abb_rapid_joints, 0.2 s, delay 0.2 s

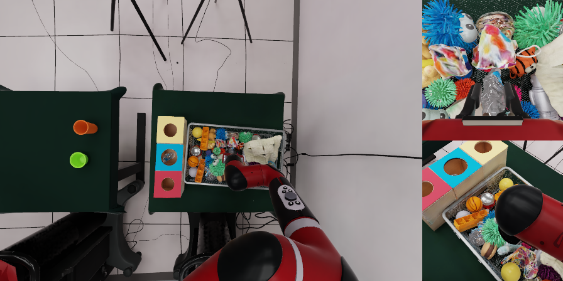R joints -31 -31 8 102 -35 2 117, 592 -100 76, 34 -6 -94, -17 -99 0, 28. Camera 656 29 1036, 0 -2 -100, -2 -100 2
MoveAbsJ [-30.8,-31.0,7.7,102.4,-35.1,1.5,117.0], vmax, fine, tool0;
g_MoveTo 28.2;

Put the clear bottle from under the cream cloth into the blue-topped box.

MoveAbsJ [-32.0,-35.1,9.0,105.3,-34.7,3.0,116.8], vmax, fine, tool0;
g_MoveTo 21.4;
